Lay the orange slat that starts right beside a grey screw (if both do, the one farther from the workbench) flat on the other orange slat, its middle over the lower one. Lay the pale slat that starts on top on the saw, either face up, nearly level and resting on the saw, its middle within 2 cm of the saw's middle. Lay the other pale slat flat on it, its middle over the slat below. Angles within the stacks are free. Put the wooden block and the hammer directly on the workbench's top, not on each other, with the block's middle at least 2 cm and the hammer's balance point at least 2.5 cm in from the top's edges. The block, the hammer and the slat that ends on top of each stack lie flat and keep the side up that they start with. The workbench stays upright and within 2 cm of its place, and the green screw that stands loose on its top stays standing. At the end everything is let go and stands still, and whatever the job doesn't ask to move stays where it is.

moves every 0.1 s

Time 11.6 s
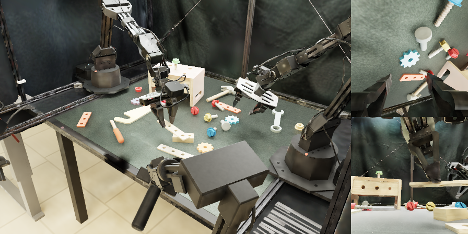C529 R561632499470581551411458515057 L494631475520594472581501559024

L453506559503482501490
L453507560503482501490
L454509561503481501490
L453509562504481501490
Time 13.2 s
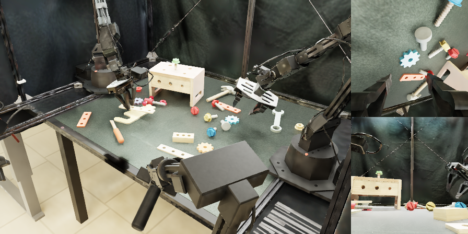C529 R561632499470581551411458515057 L458640520530594482541504591024

L496516511506501502490
L496515510506501502490
L496515511506501502490
L496514511506501501490
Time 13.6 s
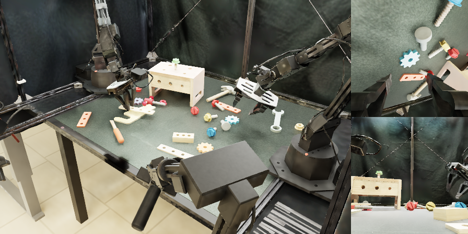C529 R561632499470581551411458515057 L457642521530594484541503591024

L497511509505501501490
L498507505503501501490
L499503502
hold
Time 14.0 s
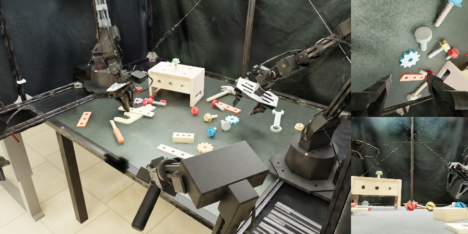C529 R561632499470581551411458515057 L457644523529595486542500591024

hold
hold
L500500500500500500516
L500500500500500500516
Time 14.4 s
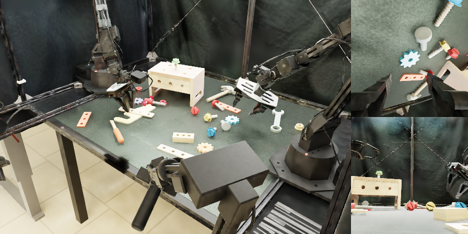C529 R561632499470581551411458515057 L457644523528595486542500591032

L500500500500500500512
hold
hold
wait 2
R491498493501495500500 L500492499497500499500
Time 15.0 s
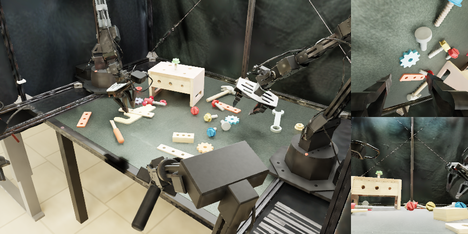C529 R561632499470581551411458515057 L457644523529595486542501591038

R482496485502490500500 L499485499494500498500
R466493473503480497500 L493473488491503497500
R455493464504471494500 L488467478490506497500
R449494459505466491500 L480468464496508500500
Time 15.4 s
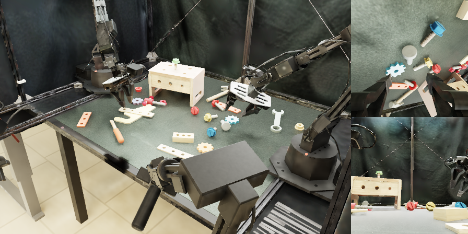C529 R550631490463581545408462492057 L454636519530593477545507589038

R449495458506465490500 L477469454501508504500
R446495460507465490500 L474474449507507507500
R446498460507466489500 L473478448509506509500
R445499460507466489500 L472483448509505510500
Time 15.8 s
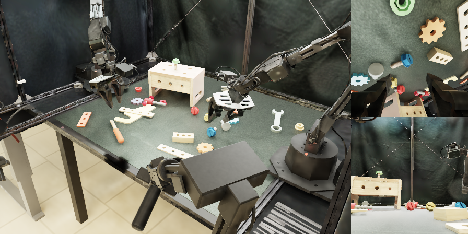C529 R535631477457583535414474457057 L447629505522596483552503585038

R445501459508467489500 L472483447509505511500
R444504459509468489500 L472486448508505512500
R444506458510469489500 L472488450508505513500
R449512461507475491500 L476490455505505511500
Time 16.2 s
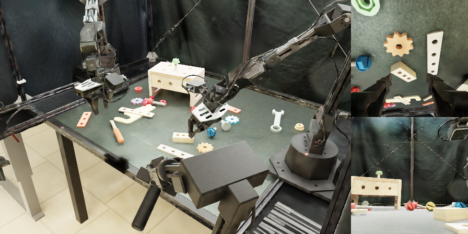C529 R518633462459587526435491425057 L438627488508600494557500582038

R454517465504481492500 L479491460502505508500
R469519478501489494500 L483492469499504505500
R481519488500494495500 L487492476497503502500
R490510496500498497500 L493492485497502501500
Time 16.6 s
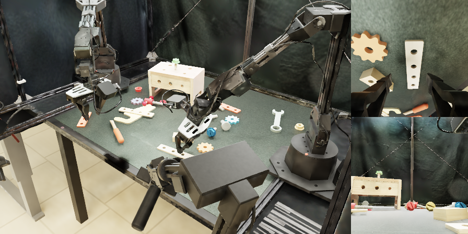C529 R508642454464591522447499415057 L432627477500600498561502580038

R491501497 L496491491
R492496497 L498492494
R493495497 L499491494
R493495497 L499492495
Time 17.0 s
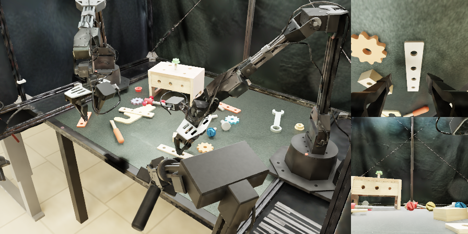C529 R507643454465591522447500415057 L431627476499600498561502579038

R493495497 L499492495
R494496498 L499492496
R497498499 L499494497
L500495499
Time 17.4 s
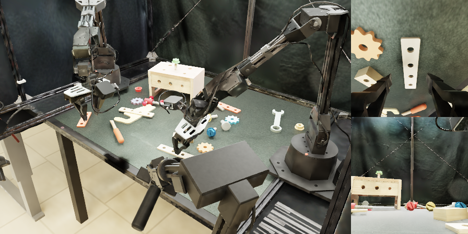C529 R506642453464591522447499415057 L431626475499600497561503579038

L500496499
L500497500
L500499500
hold
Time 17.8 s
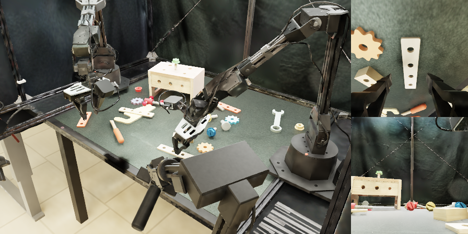C529 R506642453464591522448500415057 L431625475499600496561504579038

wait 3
R501502499
R502505499
R504508498
R505510498
R506512498
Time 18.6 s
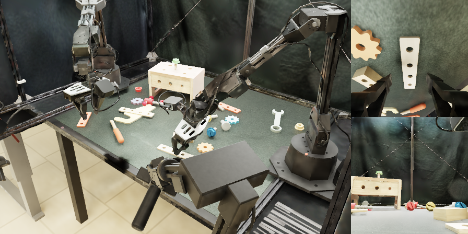C529 R505643453463590522448499415057 L431625475499600496561504579038

R507514498
R506512498
R506512498
R506513498
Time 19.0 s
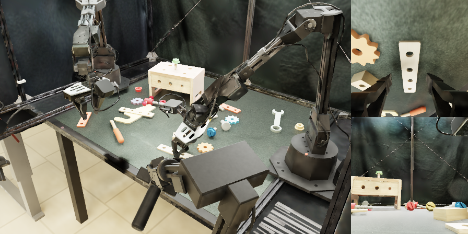C529 R505645453463590522448499415057 L431625475499600496561504579038

R506513498
R507514499
R507514499
R500500500500500500500
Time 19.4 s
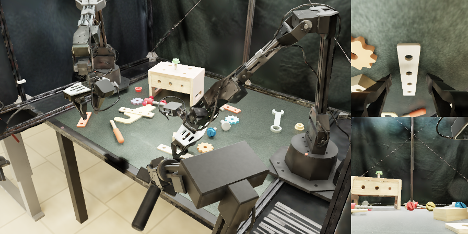C529 R504647453462590522448499415057 L431625475499600496561504579038

R500500500
hold
hold
R501501500500500500460
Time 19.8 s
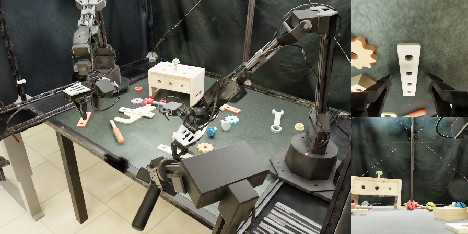C529 R504647453462590522448499415057 L431625475499600496561504579038

R501501500500500500460
R501501500500500500468
R501501500500500500486
R501501500500500500486
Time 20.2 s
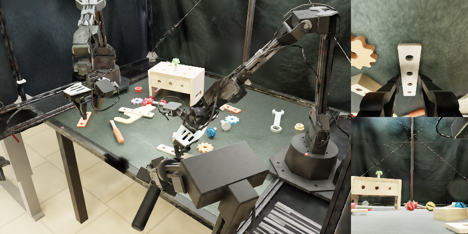C529 R504647453462590522448499414027 L431625475499600496561504579038

R501501500500501500486
R501499500
R501496499
R501489500
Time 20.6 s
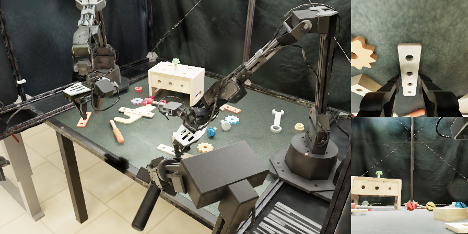C529 R505647453463590522448499415027 L431625475499600496561504579038

R501481500
R498470500
R496462500
R496471500
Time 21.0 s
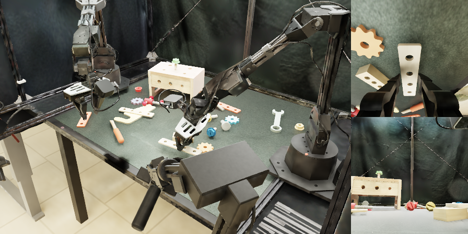C529 R506640453464591522448500415027 L431625475499600496561504579038

R496482500
R496491499
R496492500
R496492500
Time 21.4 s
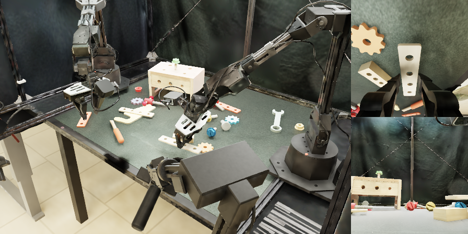C529 R506638453464591522447500415027 L431625475499600496561504579038

R496492500
R496494500
R498497500
hold
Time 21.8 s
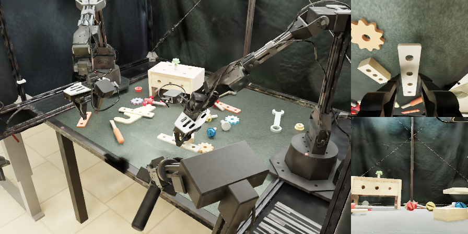C529 R505636453462590522448499415027 L431625475499600496561504579038

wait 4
R494499510
R488498519
R479499538500499500490
R474501552499498499490
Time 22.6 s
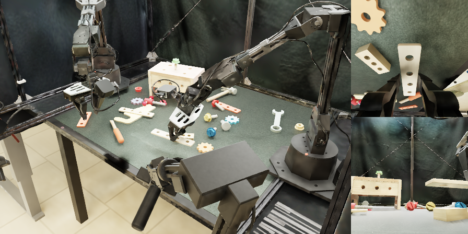C529 R499634460460589521452500412027 L431625475499600496561504579038

R469501561499498498490
R467500563498499498490
R466499563498498499490
R466499564498498499490
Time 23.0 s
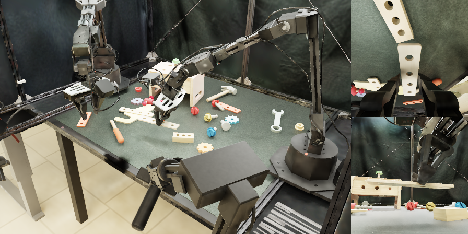C529 R488633478460590519457501410027 L431625475499600496561504579038

R465499564498498500490
R466499563498498500490
R466501562498497499490
R467502562499497499490
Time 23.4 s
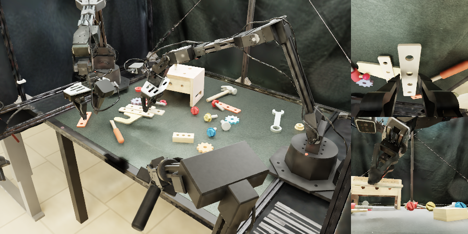C529 R473632502460590516463500407027 L431625475499600496561504579038

R471509556
R474514550
R482520536
R489522524
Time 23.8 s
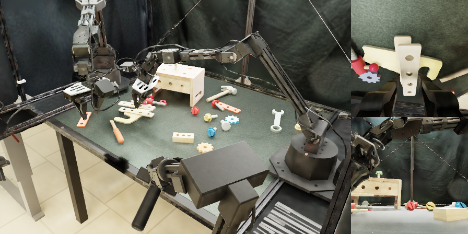C529 R464638517461591515464500407027 L431625475499600496561504579038

R495519513
R499515508
R500511507
R500508505
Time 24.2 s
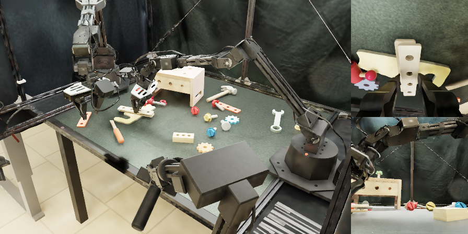C529 R463643518461591515464500407027 L431625475499600496561504579038

R502504506
R502501505
R503501505
R503501504
R503501505
R504501505
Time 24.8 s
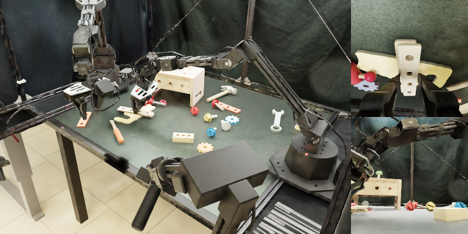C529 R463644519460590516464500407027 L431625475499600496561504579038

R503501504
R503501503
hold
hold
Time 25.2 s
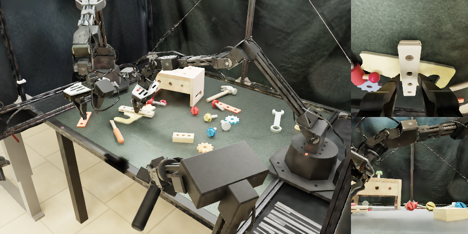C529 R463644520460590516463500407027 L431625475499600496561504579038

hold
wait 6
R499499499500499500514
R500500499499500500513
R500500499499500500510
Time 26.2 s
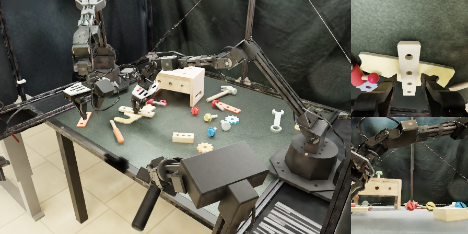C529 R463644520460590515464500407038 L431625475499600496561504579038

hold
hold
hold
R503487499501500501500 L500500500500500499516
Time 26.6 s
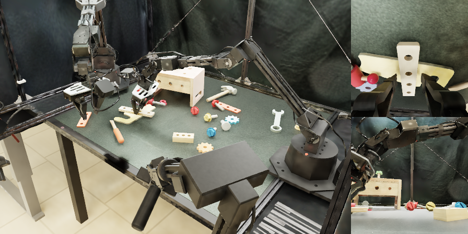C529 R464645519460591515464499407039 L431625475500600496561504579042

R505475498 L500500500500500500516
R523458488501500500520 L499500500500500500509
R540446478500501499520
R553446471499501497512
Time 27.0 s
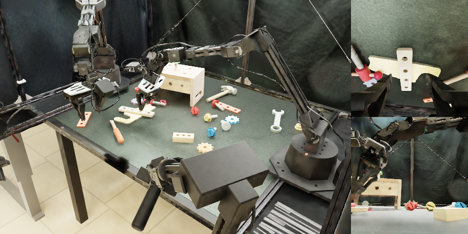C529 R470637515462592514464499407056 L431625475500600496561504579054

R560454468498502495500
R563460465498502494500 L510498500500497500500
R565463464498502495500 L522496500499494500500
R566466464498502496500 L544492498499489500500
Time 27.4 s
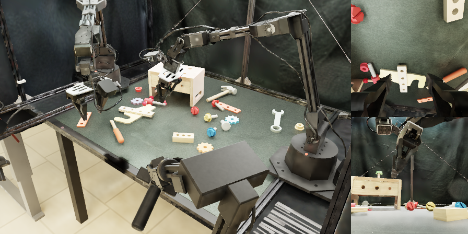C529 R491622503468594511463499407057 L433625476500600496560503580054

R566469464499503496500 L563489497498484500500
R567475463499503496500 L574489497498482499500
R568478461499503496500 L576493497499483499500
R570485461499504497500 L575498497500484499500
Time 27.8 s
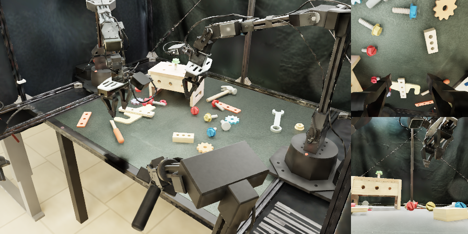C529 R514612489472595511461499408057 L455621475501600494543505590054

R570490460500504497500 L575503497500484499500
R570495461501504498500 L576510497501485499500
R570500460501504498500 L575514497501486500500
R564504464502505500500 L574520498501487500500
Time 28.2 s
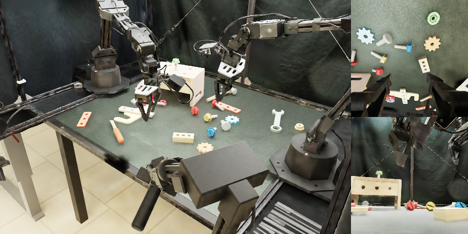C529 R540607474473595515457501410057 L483625475502600496524503597054

R558507467502505502500 L572523499500488499500
R543508476502504503500 L560528498500491500500
R531508483502504503500 L549531499501493500500
R517509490 L530528498502496500500
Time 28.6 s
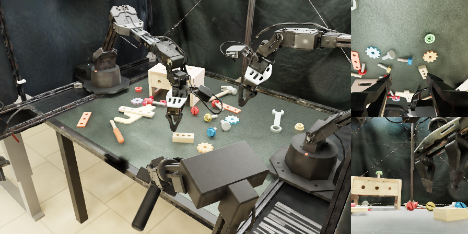C529 R554607466468592521452503412057 L502635475502600498512502599054

R508509495 L515524498502498501500
R503509498498500497500 L506512498
R502508500498501497500 L505504499
R502508500498500497500 L504499498
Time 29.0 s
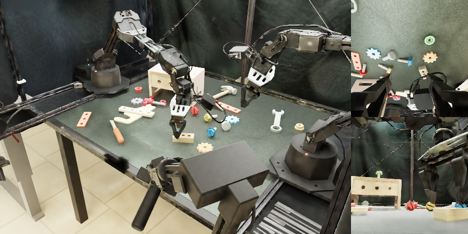C529 R555607466467592522452504412057 L504640475501600500512500599054

R501508499498500497500 L504498498
R501507499498500498500 L504498499
R501504500 L504498499
L504498499
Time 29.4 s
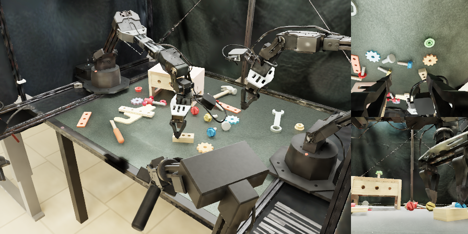C529 R556609465469593520452503412057 L504640474501600500512500599054

L503499499
hold
hold
hold
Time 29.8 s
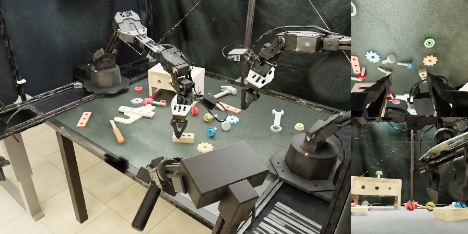C529 R556609465469593520452503412057 L505640474501600499511501599054

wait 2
L500503501
L500506501
L501508501
L500509502
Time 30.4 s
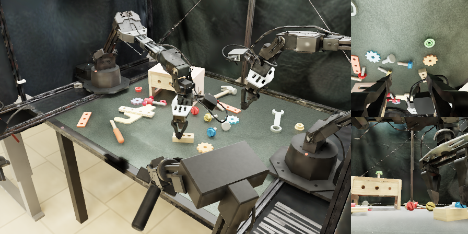C529 R556609465469593520452503412057 L505640474502600499511501599054

L499510503
L498511503
L498511503
L498512502
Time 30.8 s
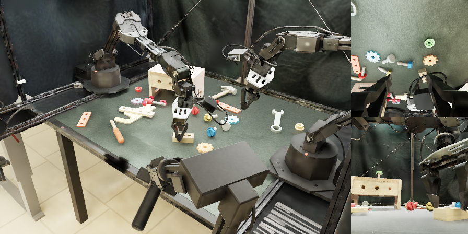C529 R556609465469593520452503412057 L506643474502600499511501599054

L498511502
L498511502
L498511502
L498512502
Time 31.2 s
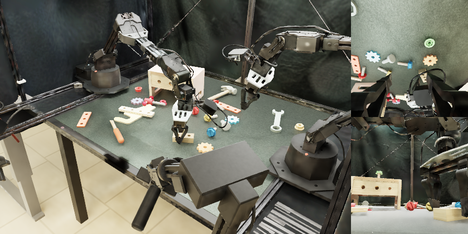C529 R556609465469593520452503412057 L506646474502600499511501599054

L498511502
L498512502
L497512503
L500500500500500500500
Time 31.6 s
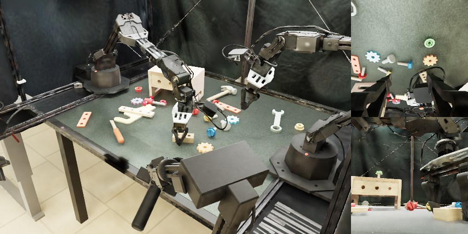C529 R556609465469593520452503412057 L506647474502600498511501599054

hold
hold
hold
L500501501500500500461
L500501501500500500461
